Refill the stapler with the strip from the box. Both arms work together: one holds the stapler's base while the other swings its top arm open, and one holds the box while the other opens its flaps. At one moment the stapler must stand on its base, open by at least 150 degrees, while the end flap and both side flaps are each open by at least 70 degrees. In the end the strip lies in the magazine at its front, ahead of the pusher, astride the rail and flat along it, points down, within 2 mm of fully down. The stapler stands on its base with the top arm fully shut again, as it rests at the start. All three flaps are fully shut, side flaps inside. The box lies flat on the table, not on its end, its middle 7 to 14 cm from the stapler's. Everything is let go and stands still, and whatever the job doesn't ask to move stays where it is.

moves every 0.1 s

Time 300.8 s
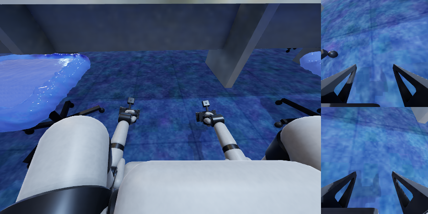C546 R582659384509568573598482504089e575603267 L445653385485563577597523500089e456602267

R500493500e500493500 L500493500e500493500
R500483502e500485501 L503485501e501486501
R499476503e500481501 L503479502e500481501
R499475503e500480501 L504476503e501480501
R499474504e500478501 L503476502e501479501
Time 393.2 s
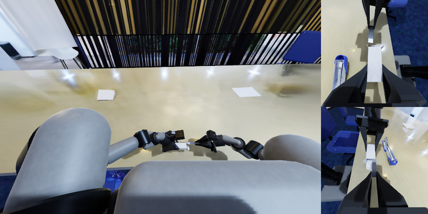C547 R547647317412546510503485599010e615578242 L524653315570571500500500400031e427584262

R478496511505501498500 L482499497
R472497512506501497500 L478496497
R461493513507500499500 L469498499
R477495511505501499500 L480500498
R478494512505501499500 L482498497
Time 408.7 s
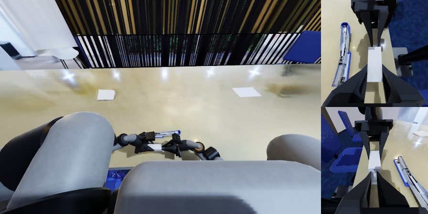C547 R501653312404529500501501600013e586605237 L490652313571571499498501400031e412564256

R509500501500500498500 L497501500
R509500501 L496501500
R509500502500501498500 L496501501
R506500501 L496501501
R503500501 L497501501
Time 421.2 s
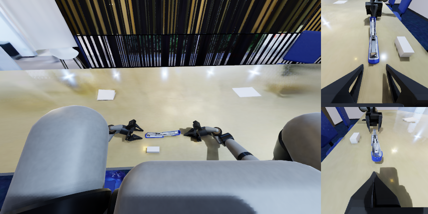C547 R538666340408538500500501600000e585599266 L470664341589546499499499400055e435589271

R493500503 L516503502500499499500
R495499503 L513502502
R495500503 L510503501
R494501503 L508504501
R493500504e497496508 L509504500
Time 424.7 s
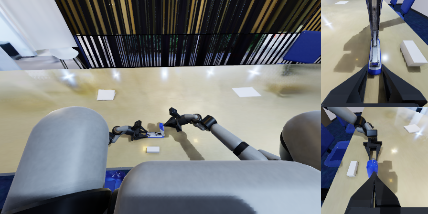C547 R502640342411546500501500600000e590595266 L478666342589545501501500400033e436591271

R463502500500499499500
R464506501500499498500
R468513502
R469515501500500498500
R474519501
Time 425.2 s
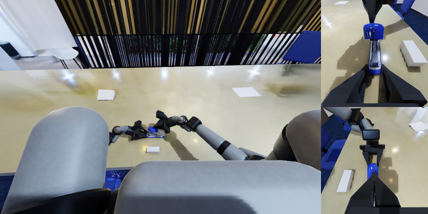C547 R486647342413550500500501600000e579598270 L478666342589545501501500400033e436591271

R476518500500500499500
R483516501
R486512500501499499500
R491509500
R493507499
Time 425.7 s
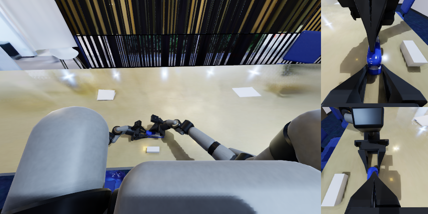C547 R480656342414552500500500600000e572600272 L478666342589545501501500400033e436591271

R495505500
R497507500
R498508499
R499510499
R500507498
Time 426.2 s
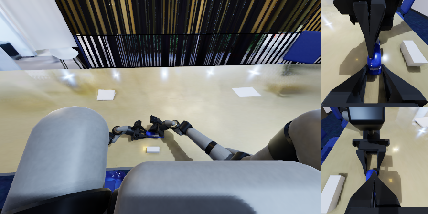C547 R478658343414551500499499600000e570600273 L478666342589545501501500400033e436591271

R500505497
R502499498
R503495498
R503492498
R504498498
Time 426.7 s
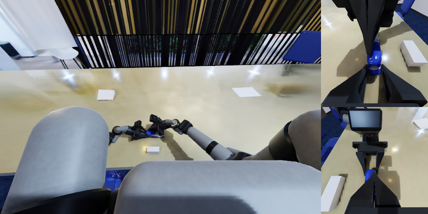C547 R479656343414551501500498600000e570600273 L478666342589545501501500400033e436591271

R504498497
R502494497
R502492497
R502493497
R502496498
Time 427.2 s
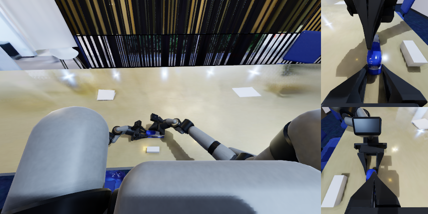C547 R480653343414551501500498600000e572600272 L478666342589545501501500400033e436591271

R501499497
R500500497
R500499497
R500499497
R500499497
R500500498
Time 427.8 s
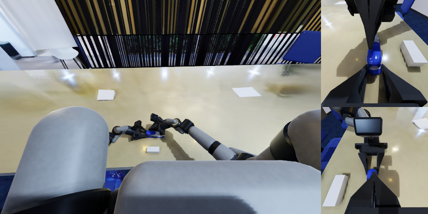C547 R480653343414551500500499600000e573600272 L478666342589545501501500400033e436591270

hold
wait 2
L500499500499500500523
L500499500500500500523
L500499500500500500520
L500498501
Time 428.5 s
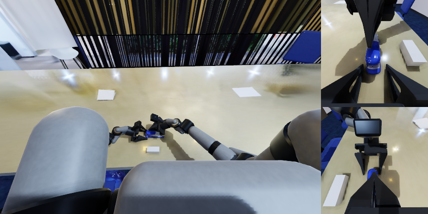C547 R480653342414552500500499600000e573600272 L478666341589545501501500400054e436591270

L500497502
L501497502
L501498501
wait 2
R509487500 L491492500
R517475500 L482486500
R514481502 L483490500
R518484502 L482486499
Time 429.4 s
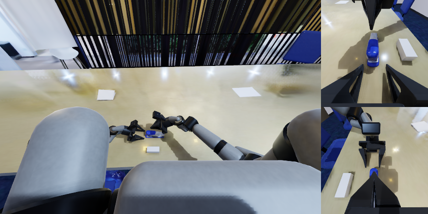C547 R484646341414551499499500600000e578598271 L473663340589545501502499400054e432588269

R525479502 L479477500
R525482504 L476476500
R518490503 L481483499
R510492501 L490486499
R508492501 L494489499
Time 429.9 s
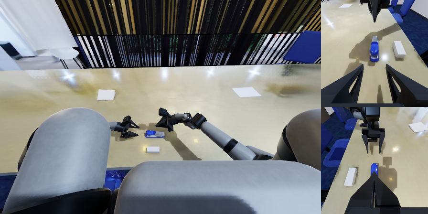C547 R492640341414551499499500600000e585596269 L464654341589545502503500400054e426583266

R508494503 L495491498
R507495503 L494492498
R505495502 L495493499
R505494503 L496494499
R506494503 L497493499
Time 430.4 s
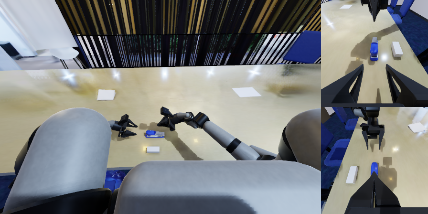C547 R494638341414551499499500600000e587595269 L462651341589545502502499400054e424581265

R506495503 L497492499
R504496503 L498496499
R502497503
R501497502
R501497502
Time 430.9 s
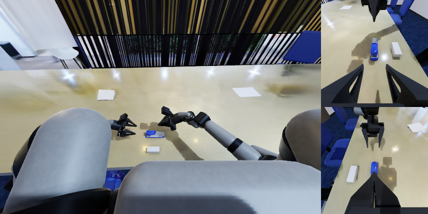C547 R495638342414551499499500600000e588594269 L461649341589545502502500400054e423580265

R501498502
R501499501
hold
hold
hold
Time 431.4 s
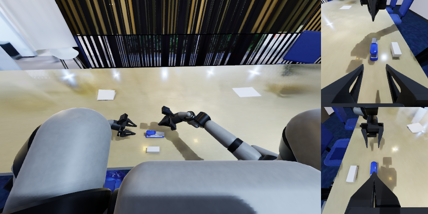C547 R496638342414552499499500600000e588594269 L461649341589545501502499400054e423580265

hold
hold
hold
hold
hold
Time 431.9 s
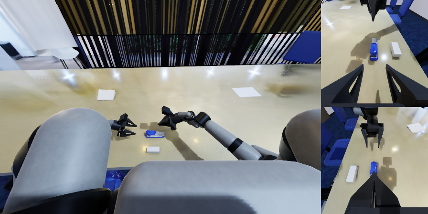C547 R496638342414551500499500600000e588594269 L461649341589545501502499400054e423580265

hold
hold
hold
hold
hold
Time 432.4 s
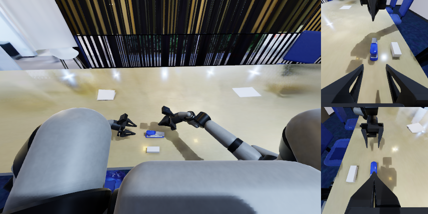C547 R496638342414551500499500600000e588594269 L461649341589545501502499400054e423580265

done
